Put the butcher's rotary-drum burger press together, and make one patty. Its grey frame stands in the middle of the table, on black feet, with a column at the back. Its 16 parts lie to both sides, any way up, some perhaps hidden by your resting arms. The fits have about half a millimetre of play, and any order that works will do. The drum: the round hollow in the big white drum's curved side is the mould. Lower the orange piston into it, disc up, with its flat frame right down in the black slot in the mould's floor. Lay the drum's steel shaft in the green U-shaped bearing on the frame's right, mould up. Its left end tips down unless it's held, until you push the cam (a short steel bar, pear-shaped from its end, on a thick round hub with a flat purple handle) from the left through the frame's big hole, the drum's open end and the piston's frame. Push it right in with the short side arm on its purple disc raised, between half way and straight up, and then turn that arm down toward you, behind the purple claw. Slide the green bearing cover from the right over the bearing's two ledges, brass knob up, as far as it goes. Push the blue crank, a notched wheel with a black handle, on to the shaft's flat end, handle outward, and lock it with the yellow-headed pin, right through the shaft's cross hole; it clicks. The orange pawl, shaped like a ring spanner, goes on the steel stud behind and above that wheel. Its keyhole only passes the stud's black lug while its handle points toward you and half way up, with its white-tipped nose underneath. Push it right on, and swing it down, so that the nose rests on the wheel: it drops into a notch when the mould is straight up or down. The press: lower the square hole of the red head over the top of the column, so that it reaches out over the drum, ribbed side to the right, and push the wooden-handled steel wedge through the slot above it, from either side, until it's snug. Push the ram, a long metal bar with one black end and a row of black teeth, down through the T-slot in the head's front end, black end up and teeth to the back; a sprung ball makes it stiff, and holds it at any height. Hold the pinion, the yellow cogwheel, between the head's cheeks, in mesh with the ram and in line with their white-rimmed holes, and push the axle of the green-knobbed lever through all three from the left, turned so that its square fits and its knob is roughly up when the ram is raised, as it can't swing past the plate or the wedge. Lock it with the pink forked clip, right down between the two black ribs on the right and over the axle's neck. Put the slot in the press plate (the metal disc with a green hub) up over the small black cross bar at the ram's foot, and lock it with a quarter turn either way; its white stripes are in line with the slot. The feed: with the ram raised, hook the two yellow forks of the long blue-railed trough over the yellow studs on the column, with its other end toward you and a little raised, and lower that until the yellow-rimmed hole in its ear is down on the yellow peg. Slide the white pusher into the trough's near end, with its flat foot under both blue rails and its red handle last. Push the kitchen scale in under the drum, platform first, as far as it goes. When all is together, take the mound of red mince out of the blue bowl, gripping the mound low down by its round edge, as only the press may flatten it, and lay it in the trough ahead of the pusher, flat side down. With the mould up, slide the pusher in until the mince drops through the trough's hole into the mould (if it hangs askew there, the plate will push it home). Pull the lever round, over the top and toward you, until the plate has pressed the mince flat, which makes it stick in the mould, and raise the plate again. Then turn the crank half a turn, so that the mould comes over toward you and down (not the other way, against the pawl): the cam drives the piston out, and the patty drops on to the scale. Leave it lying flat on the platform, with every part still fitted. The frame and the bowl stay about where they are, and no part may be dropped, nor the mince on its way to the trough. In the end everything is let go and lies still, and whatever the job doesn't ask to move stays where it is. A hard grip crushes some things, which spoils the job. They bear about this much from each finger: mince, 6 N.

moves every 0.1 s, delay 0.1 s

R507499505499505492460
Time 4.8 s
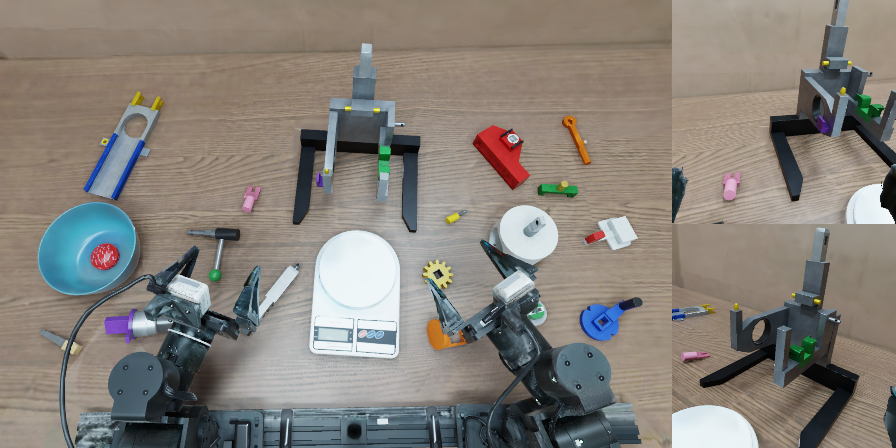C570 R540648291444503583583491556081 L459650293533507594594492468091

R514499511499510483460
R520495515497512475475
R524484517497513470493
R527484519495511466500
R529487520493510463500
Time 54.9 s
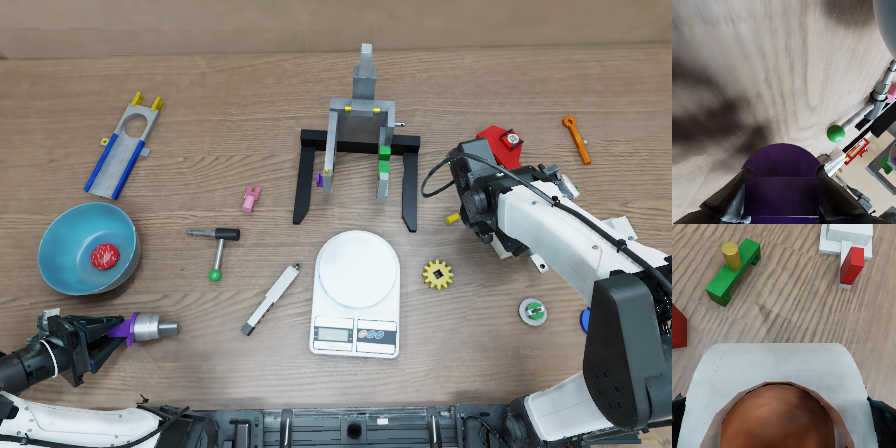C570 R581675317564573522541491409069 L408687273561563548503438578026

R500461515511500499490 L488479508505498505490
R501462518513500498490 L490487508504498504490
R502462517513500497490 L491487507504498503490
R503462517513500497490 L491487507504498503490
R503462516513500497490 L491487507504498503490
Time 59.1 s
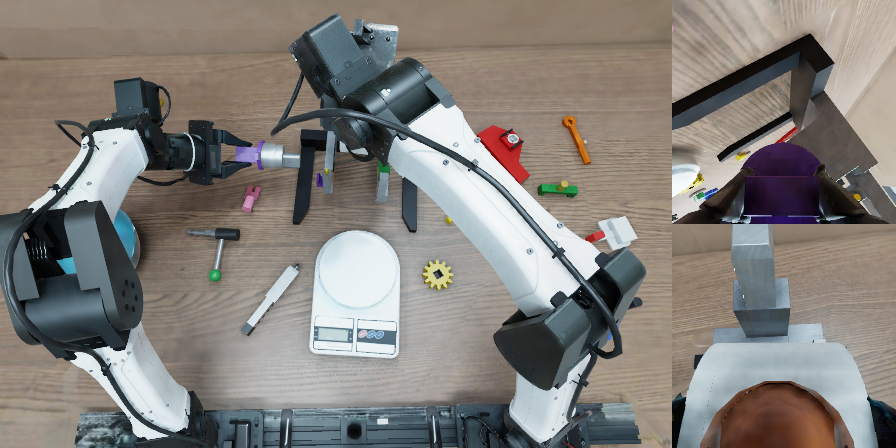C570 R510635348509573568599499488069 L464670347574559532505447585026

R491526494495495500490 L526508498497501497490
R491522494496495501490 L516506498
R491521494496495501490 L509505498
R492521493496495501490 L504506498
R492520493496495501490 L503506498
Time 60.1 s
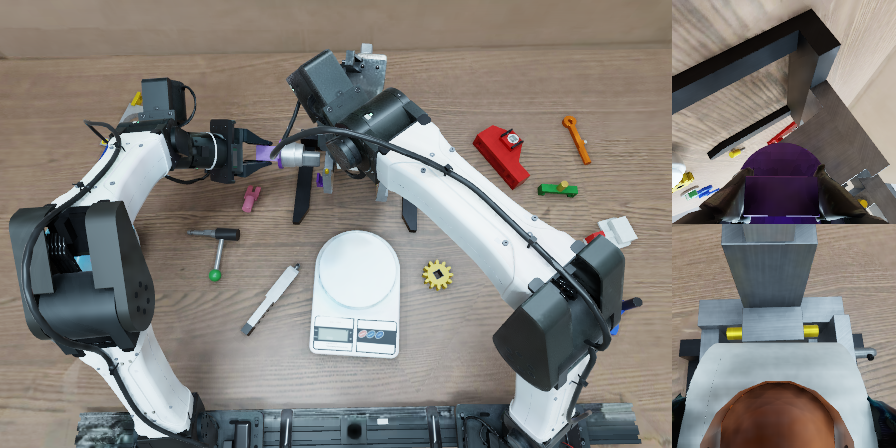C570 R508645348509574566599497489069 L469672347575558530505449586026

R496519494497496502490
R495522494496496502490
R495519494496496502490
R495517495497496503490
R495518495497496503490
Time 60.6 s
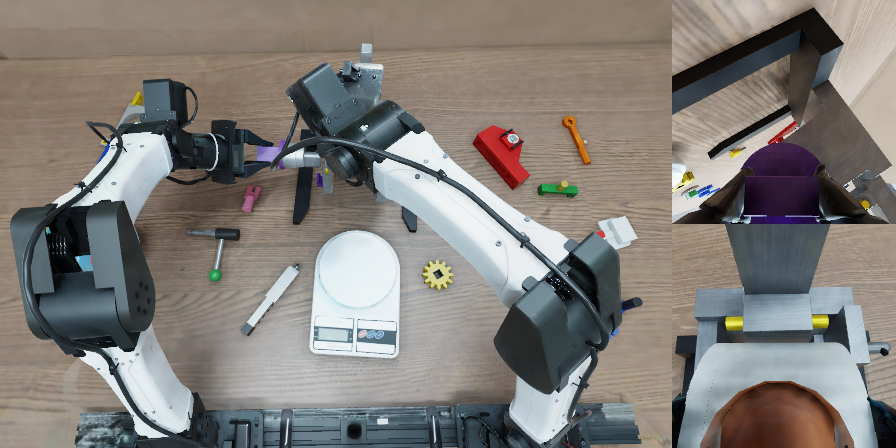C570 R508651348509574567599498490069 L469672347575558530505449586026

R495515494497496502490
R495511493496496502490
R495507494497496503490
R495507495497496503490
R495507494497496503490
R495507494497496503490
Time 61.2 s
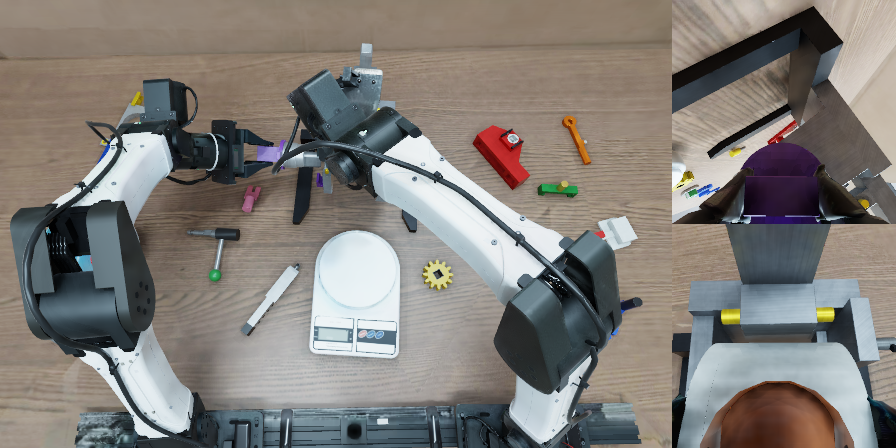C570 R508653348509574567599498490069 L469672347576558530505449586026

R496505494497496502490
R497500497499497502490
R498496499
R499494499
R500493499
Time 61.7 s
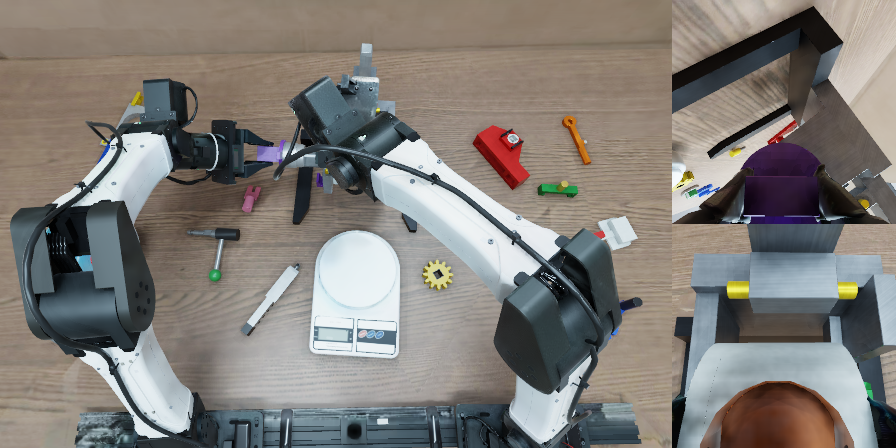C570 R506656346505576564600499493069 L469672347576558530505449586026

R501493500
R501493500
R501493500
R501494500
R501496500
hold
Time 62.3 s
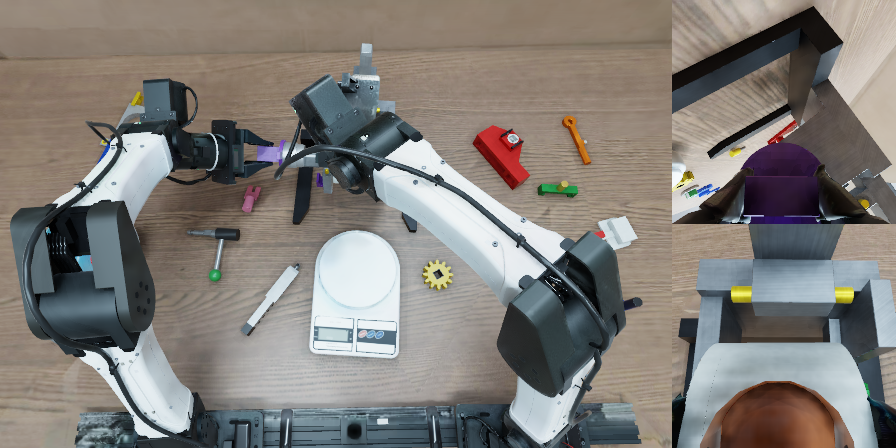C570 R507654346505576565600500493069 L469672347576558530505449586026

hold
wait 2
R502504501
R504506501499501499490
R504508501
R505508502
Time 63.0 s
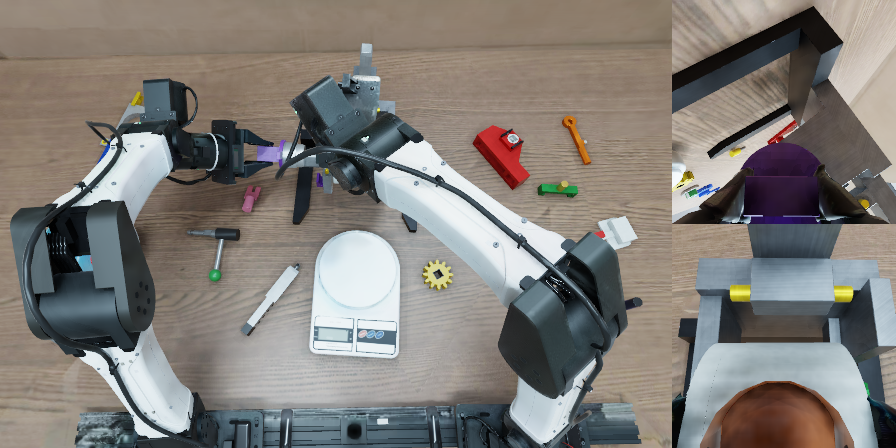C570 R507655346505576565600500493069 L469672347576558530505449586026

R505510502
R504510502
R503510501
R502510501
R502509501
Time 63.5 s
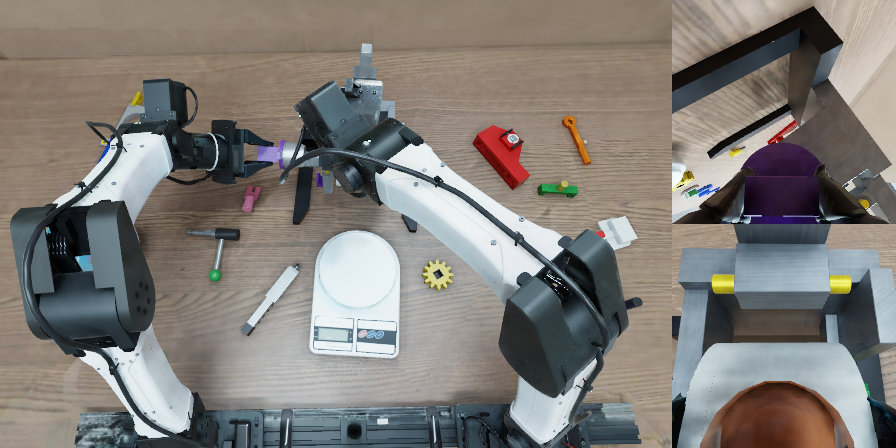C570 R508658346505576565600499493069 L469672347576558530505449586026

R502508501
R501508501
R501508501
R501507501
R501506501
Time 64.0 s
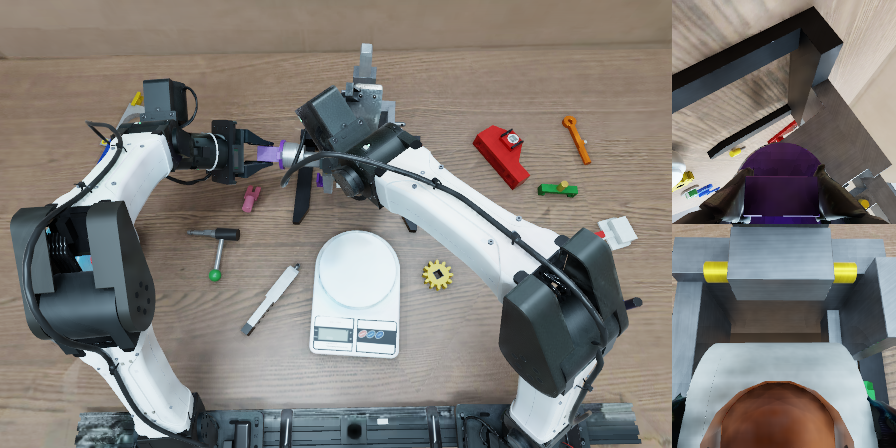C570 R508659346505576565600499493069 L469672347576558530505449586026

R501505501
R501505501
R501505501
R501505501
R501505501
R501505501
R500505501
R501505501
R500505501
R500504501
R500504501
R500504501
R500504501
R500504501
R500504501
R500504500
R500503500
hold
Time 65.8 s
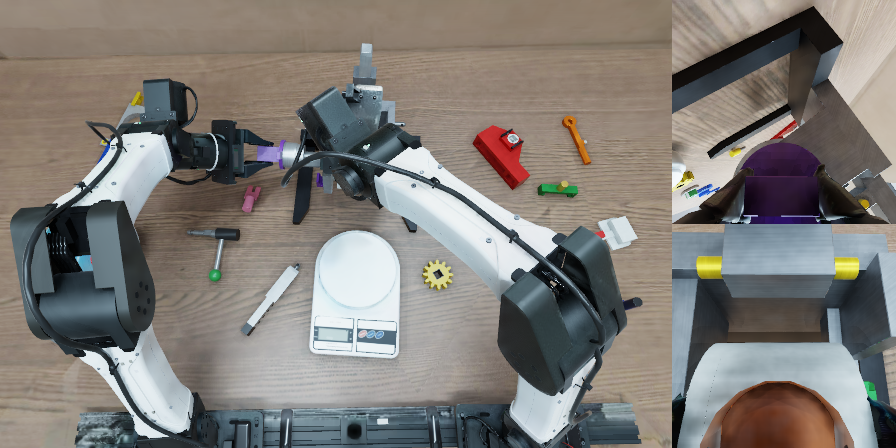C570 R508660347506576565600499493069 L469672347576558530505449586026

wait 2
L502500500
L505500500499499500490
L507499499
L508499499
L508497499
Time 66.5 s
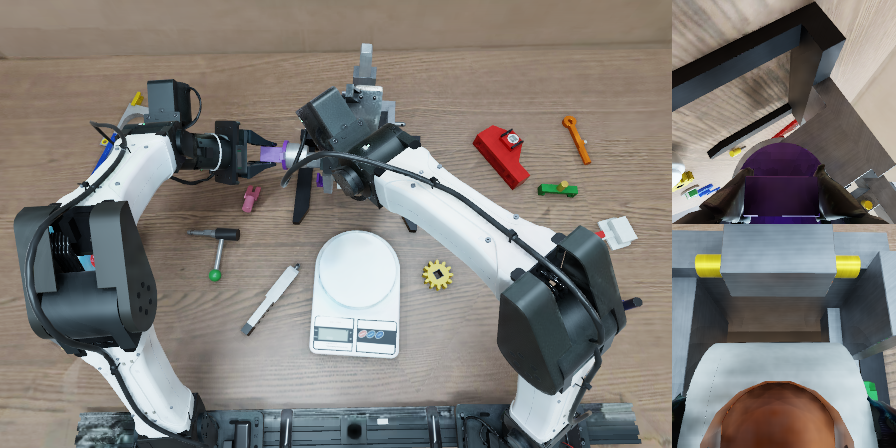C570 R508660347506576565600499493069 L472672346576558529505449586026

L508496500
L509496499500498501490
L509495500
L506494500
L504491501502498502490
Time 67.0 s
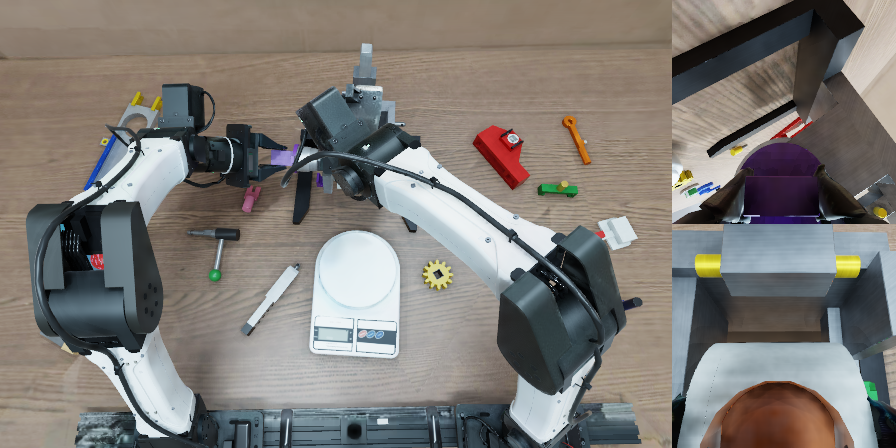C570 R508660347506576565600499493069 L476674346577558528505450587026

L503491500502498502490
L503491499502498502490
L503491498502498502490
L504491497502498502490
L504491497501498503490
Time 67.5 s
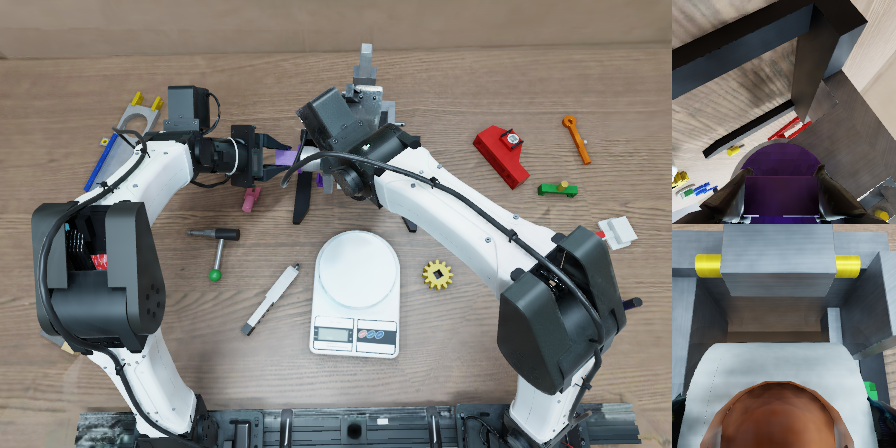C570 R508660347506576565600499493069 L477674346577556530504449586026

L504491497501499503490
L504491497502499503490
L504490497502500503490
L504490497502500503490
L504490497502500503490
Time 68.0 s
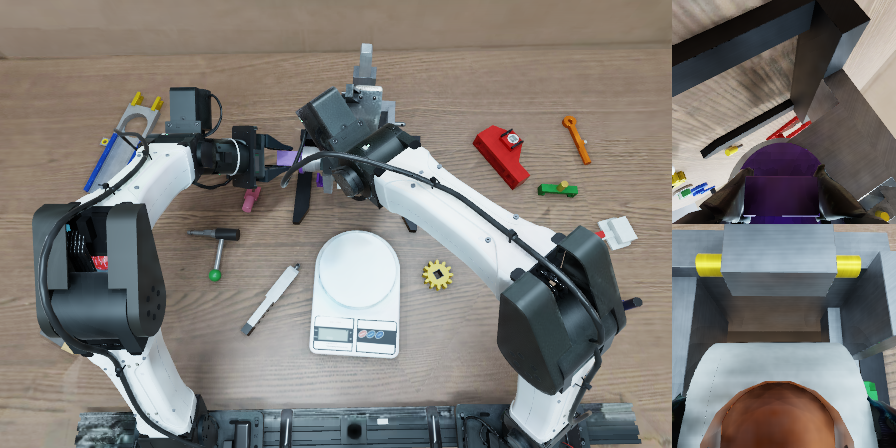C570 R508660347506576565600499493069 L478674346577556530503450586026

L504490497502500503490
L503490497502500503490
L503490497502500503490
L503491497502500502490
L501494498
L499496499
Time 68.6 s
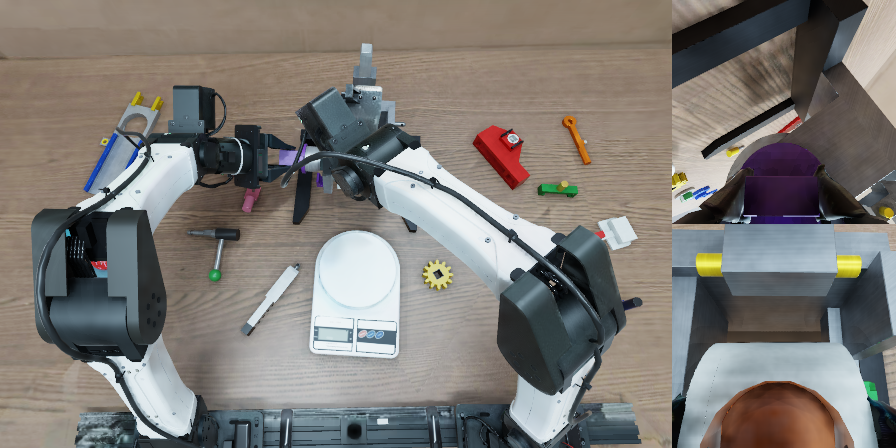C570 R508660347506576565600499493069 L479672345576558530505449586026

L498498501
L498498501
L498498501
L498498501
L498498501
L498498501
L498498501
L499498501
hold
R500499500 L502498500500499500490
L504497500
R501499500 L505497500499499500490
R501499500500500501490 L505499500498499500490
L507499501
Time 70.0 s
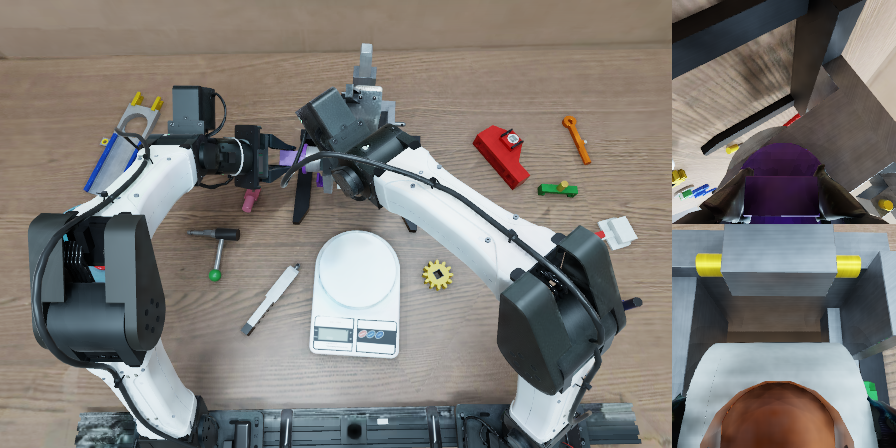C570 R508660347506576565600499493069 L479672344576558530504449586026

L507500501501499500490
L507499502503500500490
L506499503503500500490
L506499503
L506499503501500501490
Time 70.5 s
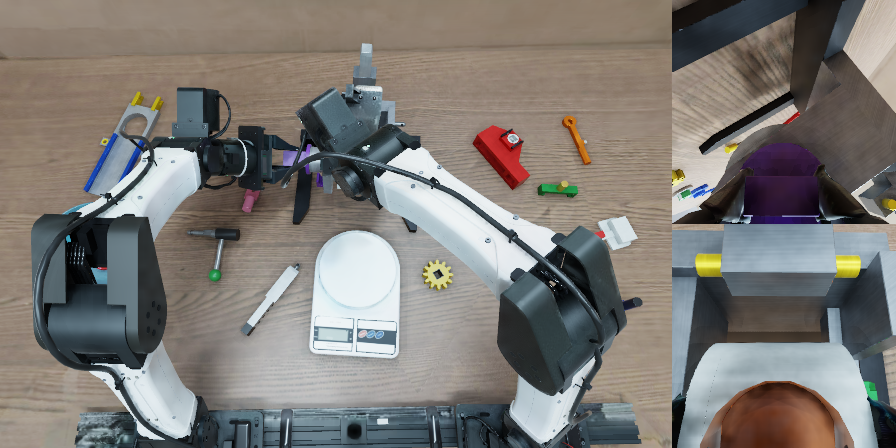C570 R508660347506576565600499493069 L481672344576557531504448585026

L506499502499500502490
L507499502498500502490
L507499502
R501499500500501502490 L509499502
L509500502501500500490
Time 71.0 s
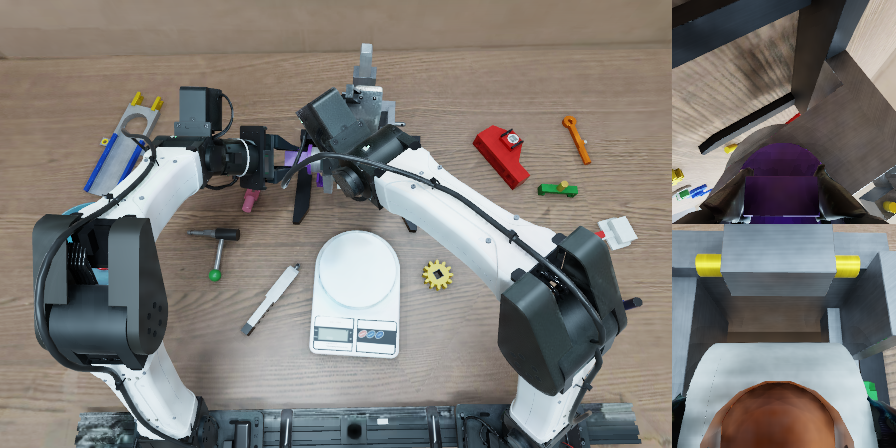C570 R508660347505576565600499493069 L481672344575559531504450586026

R501499500500499503490 L509500502502500499490
R500499500500499501490 L509500502
R499500499499498500490 L507499502502500499490
R499501500500499498490 L507499501501500500490
R498501500500500497490 L507499501499500501490
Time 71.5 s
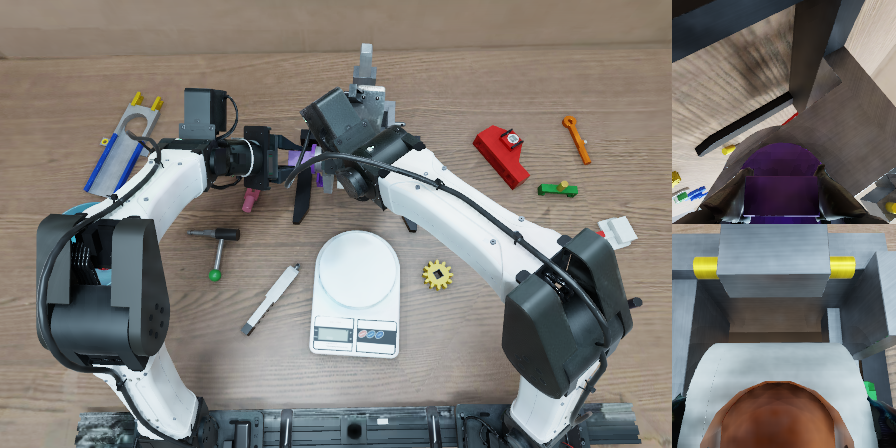C570 R508660347504576565600501493069 L483672344575558532504448585026

R499501501 L507499501
R499500501500502498490 L508499501499501501490
L509499501
R500499502500502500490 L510499501500502500490
R499500501500500500490 L512499501
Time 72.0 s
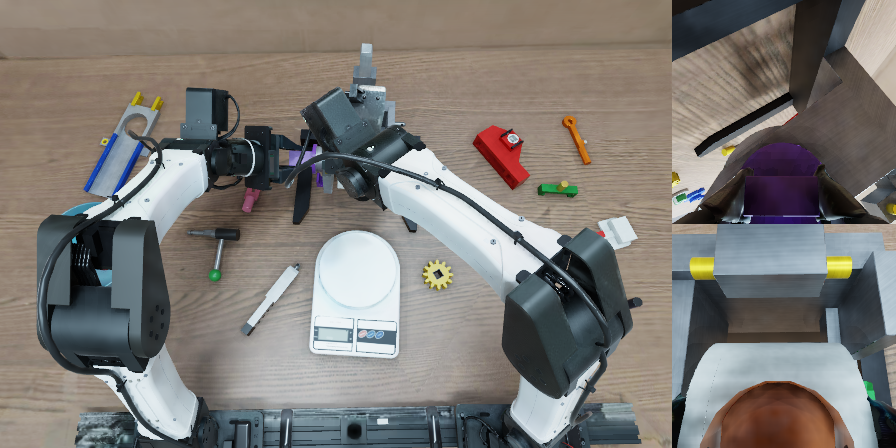C570 R509660347504576565600501492069 L483672344574559532504448586026

L513499501501502499490
L513499501
R498500501500500499490 L513500501499501499490
L511501500
L510501500
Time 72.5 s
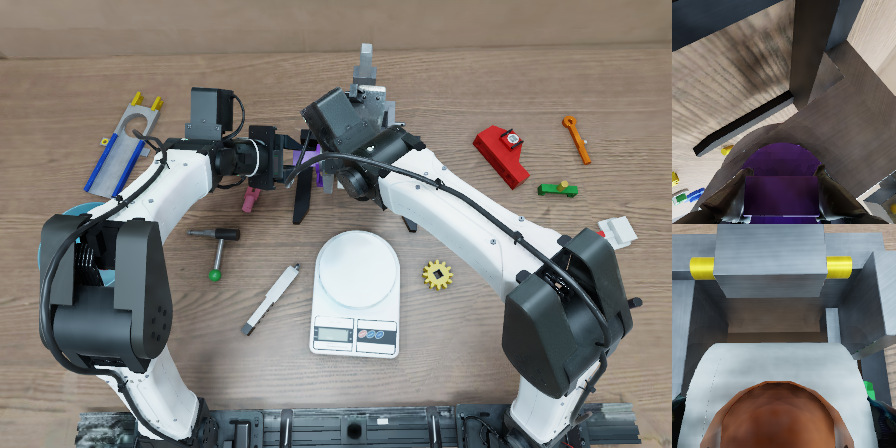C570 R509660347504576565600501492069 L485672344575559532504449586026

L510500500
L511500500501502500490
L509500501
L507501501
L507501502
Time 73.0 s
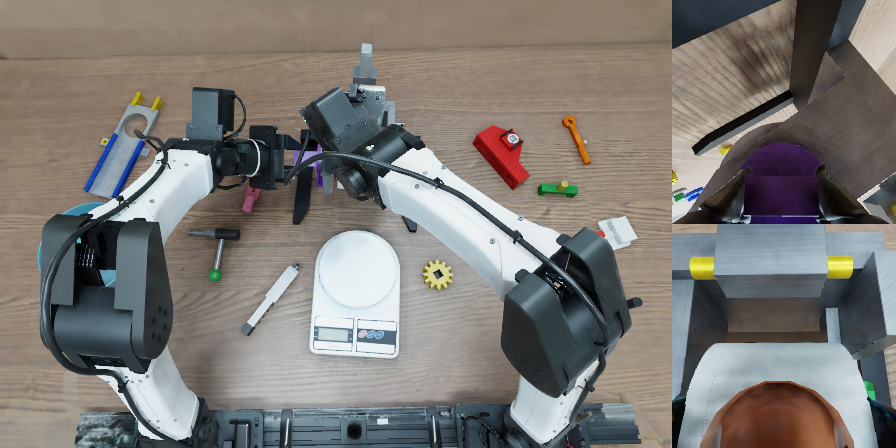C570 R509660347504576565600501492069 L485672344574559532503449586026

L507501502
L507501502
L507500502
L507500502
L507500502
L506500502
L505501501
L504501501
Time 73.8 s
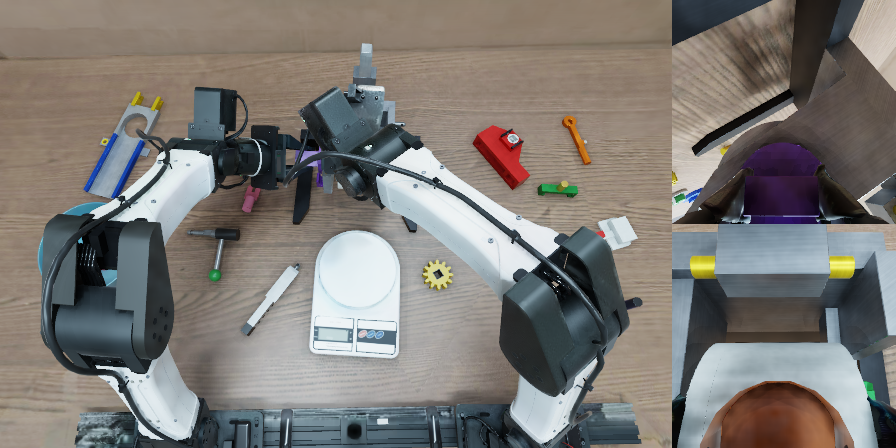C570 R508660347505576565600500492069 L487672344574559532504448586026

L502501501
hold
hold
hold
hold
hold
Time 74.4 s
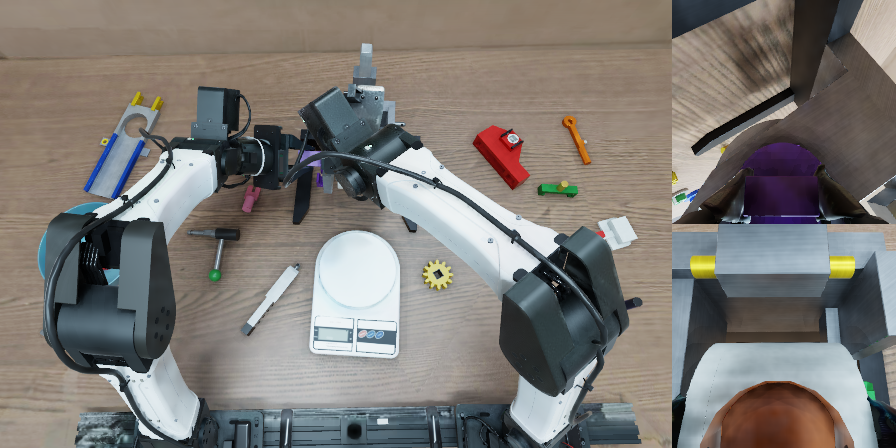C570 R508660347505576565600500492069 L487672344575559531505448585026

hold
hold
L500502499505499499490
L501503497510500499490
L500503497514499500490
L500503496516498501490
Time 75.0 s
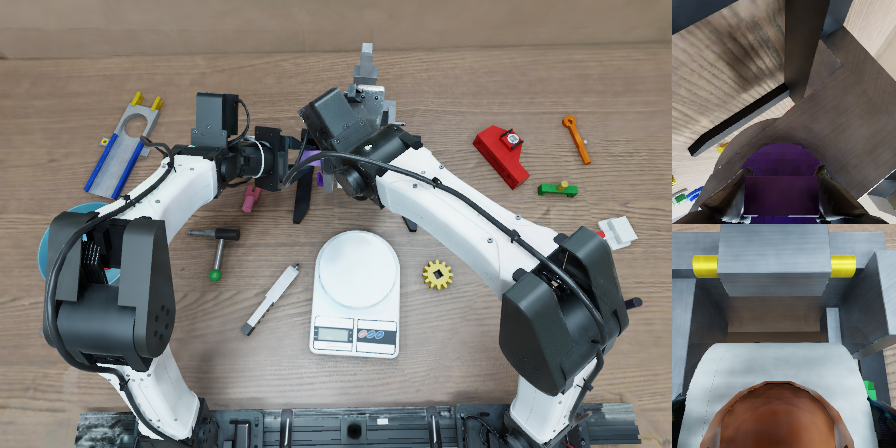C570 R508660347505576565600500492069 L488672345578551537504437578026

L500503495516497502490
L499503495515497502490
L499503495515497502490
L499503495515497502490
L499503495515496502490
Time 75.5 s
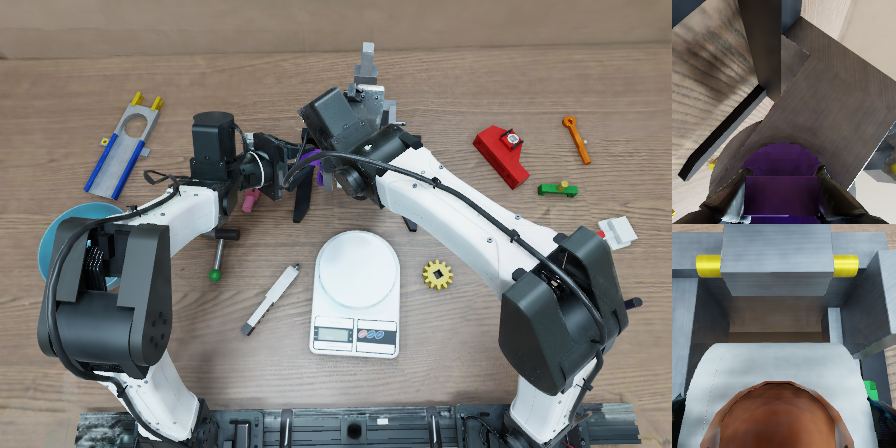C570 R508660347505576565600500492069 L488672346579538549502419559026

L499504495515496502490
L499504496514497501490
L499504496514498500490
L499505496514498500490
L499504496515498499490
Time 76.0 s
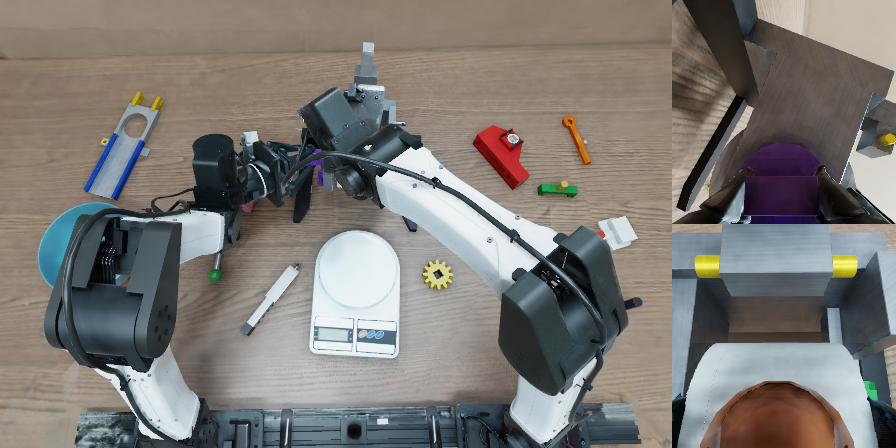C570 R508660347505576565600500492069 L488672346579523558501407536026

L498504496515498499490
L498504497514497499490
L498504497514497499490
L499503497514497499490
L499501497513497499490
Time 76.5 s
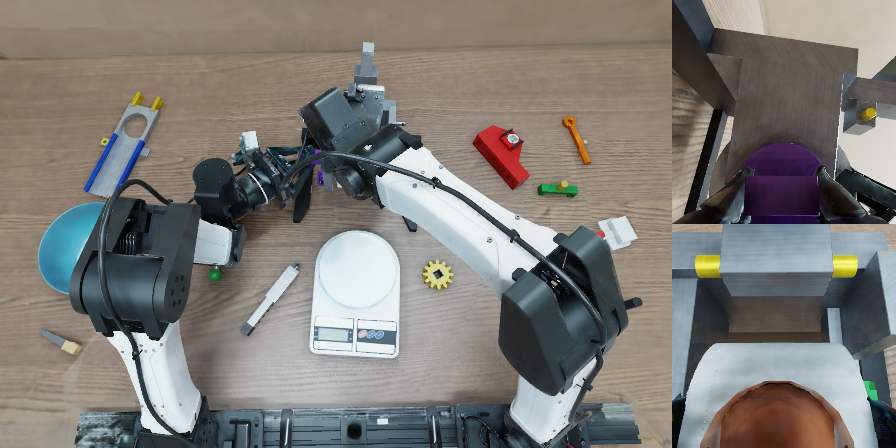C570 R508660347505576565600500492069 L488672346579507561499401513026

L499500497512497499490
L499500497507497500490
L499500497503497500490
L499500497
L499500497
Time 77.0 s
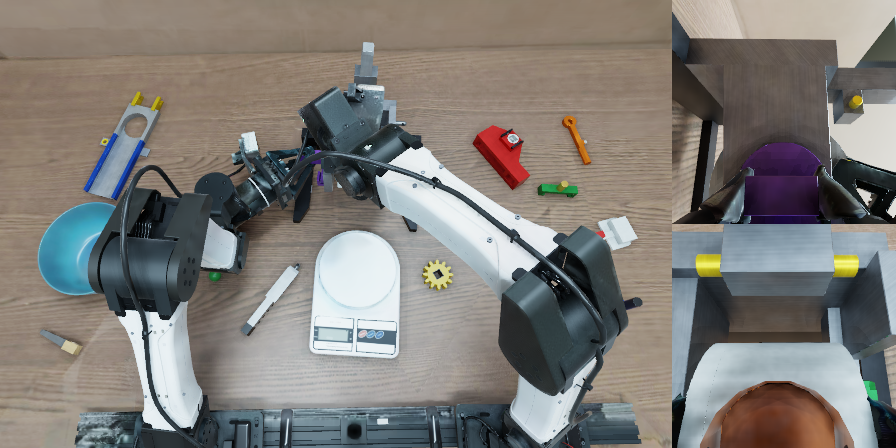C570 R508660347505576565600500492069 L488671346579500561498400502026

L499500497
L499500497
L498500497
L498500498
L499500498
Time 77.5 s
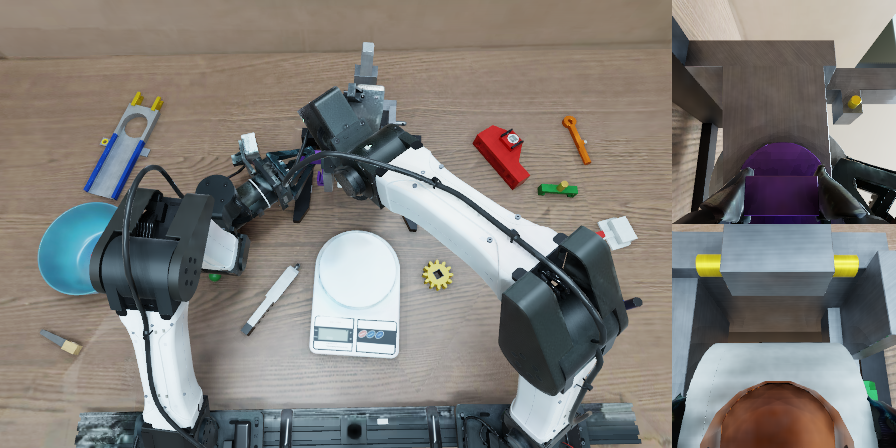C570 R508660347505576565600500492069 L488671346578499563498400501026

L499500498
L499500498
hold
hold
hold
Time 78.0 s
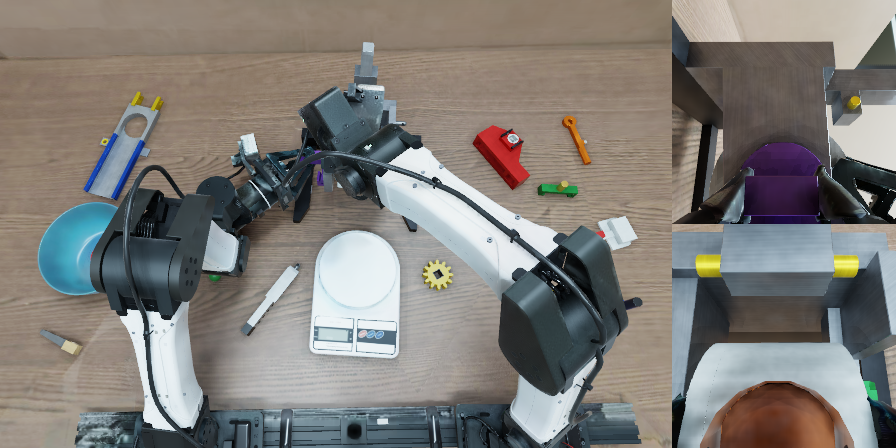C570 R508660347505576565600500492069 L488671346577499564498400501026

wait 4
R500500499500499500514 L500500499499501500525
R500500499500499500512 L500500499499501500525
R500500499500499500510 L499500499499500500520
R502501499 L495498506500497500500
R502501499 L493498509500495500500
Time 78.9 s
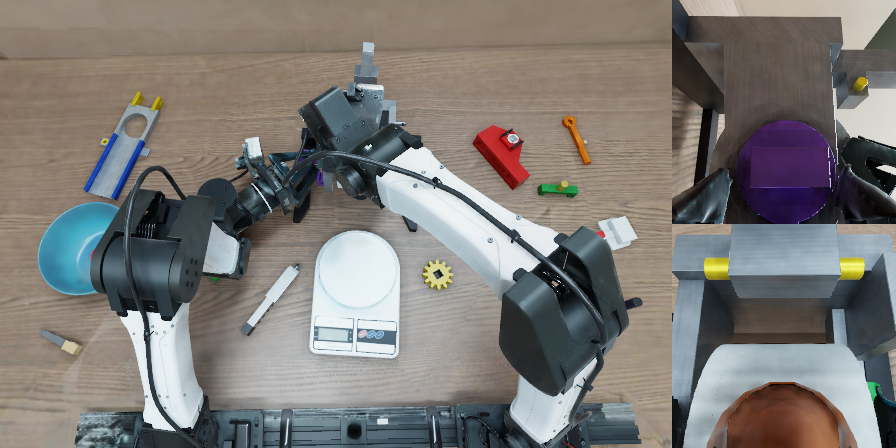C570 R508660347504575566600501492080 L490672343580500560498400502049

R502502499 L493499509500495500500
R501498495 L484498506501496501500
R500494491 L476496503502498503500
R500491489 L468496501501498504500
R502491488499502499500 L465497499500498505500
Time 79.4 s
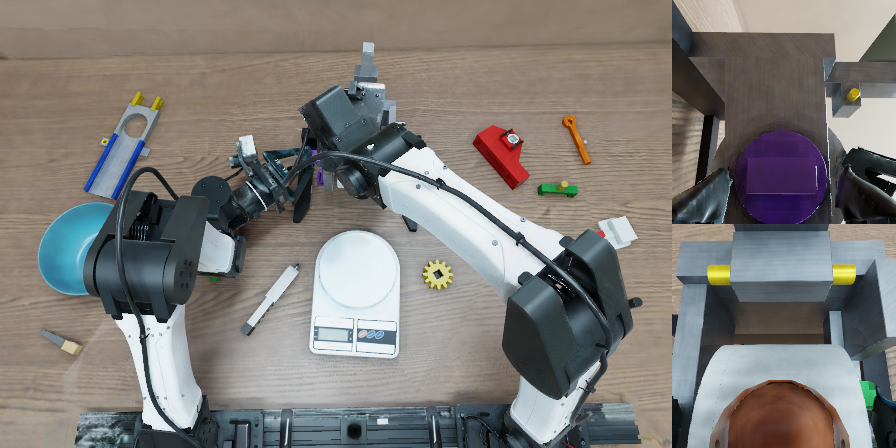C570 R509657346504575566600502492080 L484671345578501563499400503049

R500492487 L461493497502496507500
R498491487 L457487497505493509500
R498489488501501499500 L448480496507487512500
R499488489501500498500 L441477495506483515500
R507488489500500497500 L434481494503479518514
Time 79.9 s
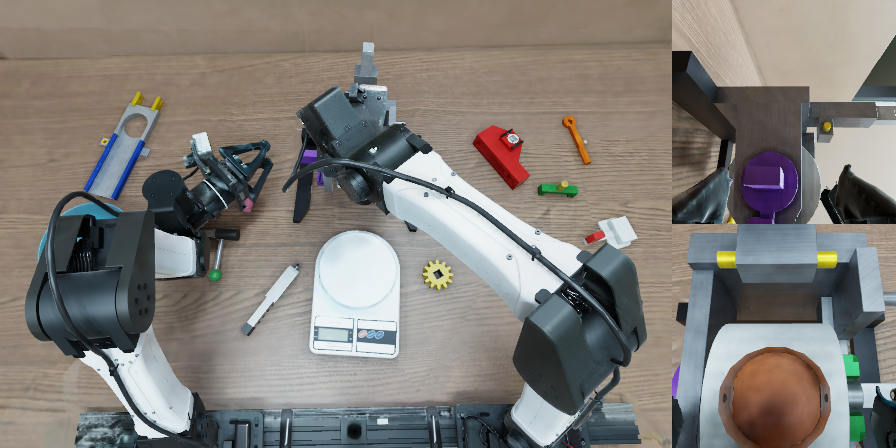C570 R508653341504576565600501493080 L462664343567511574510401506053

R513489490498499497500 L429484494502476521514
R527492493497499496500 L426493493500475524507
R537496495495497496500 L424499492498475526500
R554505496492497495500 L424505489495477527500
R563514494489497493500 L423508487492478527500
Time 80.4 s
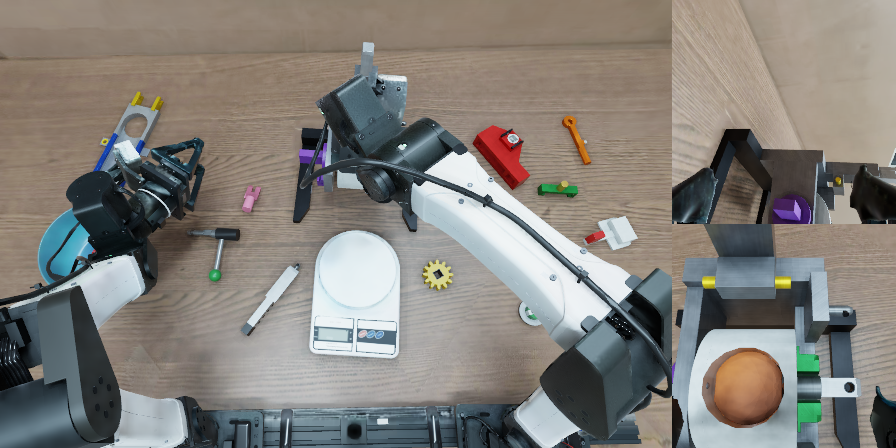C570 R522645341504577564600501492080 L434662337535533588529407523063

R565518491488496493463 L423506485491480527500
R563519489488495495463 L422501485490482528500
R561518486487494496483 L423498481489484528500
R559518485486493497500 L424498476487486528500
R556527490487492498500 L428500468483488527500
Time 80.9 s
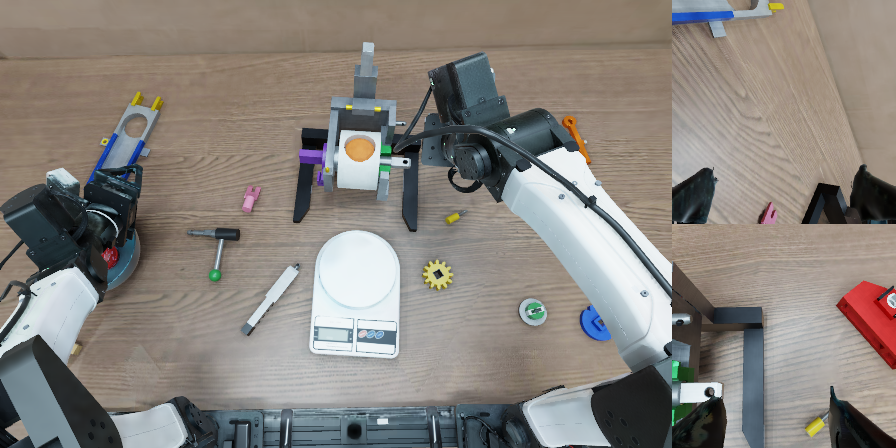C570 R548645339507582557600498490043 L409666327506555583541423548063

R554536496487492499500 L431500463481489525500
R552546498488492499500 L436498456479492524500
R550551500490492500500 L439498451477493522500
R550557496490492501500 L446497446475495520500
R550561493490493502500 L452497442474497518500
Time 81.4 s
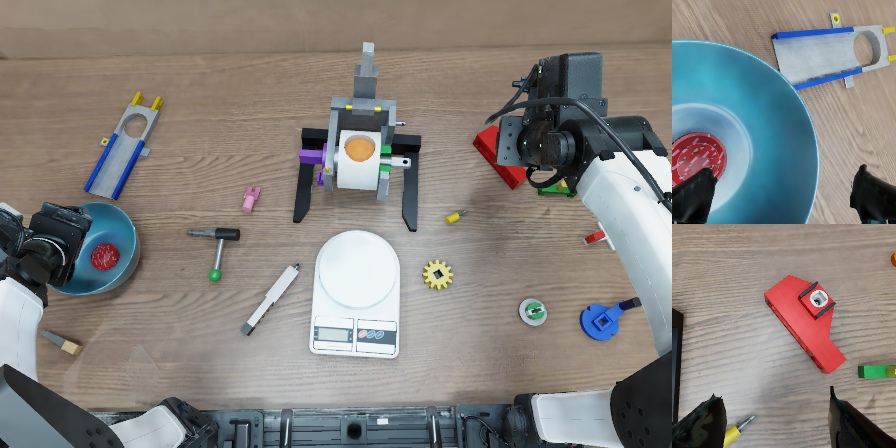C570 R577653342507583555600497490043 L387669304482580557545455577063

R547565489489493502500 L461497438473499514500
R544565486490493503500 L467496436473500512500
R538560482491494503500 L475495440474501509500
R534556480492495503500 L481494443476502506500
R525551480492495503500 L486493451480502504500
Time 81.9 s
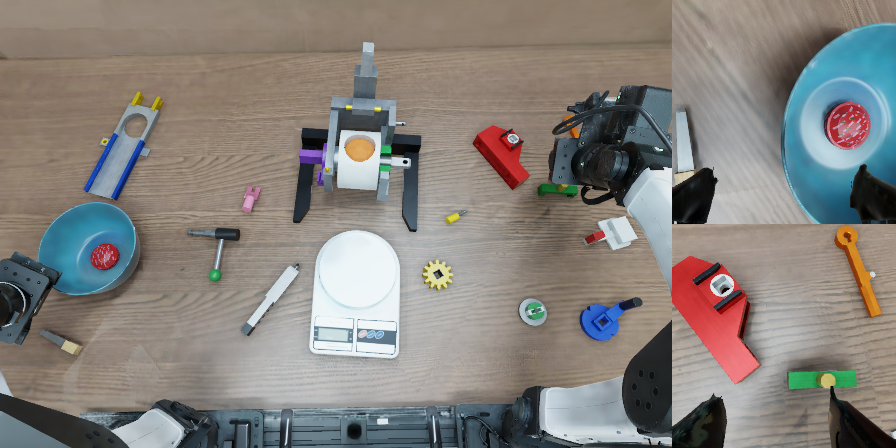C570 R597665339508583555599497490043 L381670280479593529544483588063

R519548481493495503500 L489493458483502503500
R512543482493496504500 L492493468487502502500
R508540483493497504500 L494494475489502501500
R501536486492497504500 L493494485493502502500
R496533488492497504500 L491495492496501503500
